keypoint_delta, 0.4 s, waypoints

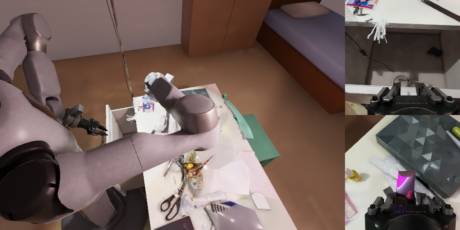R 0 762 610, 24 92 30, 80 -1 -60, 40. L -378 834 486, 50 85 13, 28 -1 -96, 29. Camera 1260, 0 81 59, 100 0 0

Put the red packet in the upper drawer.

R451507466514501476454502529 L427527504524483499526481508
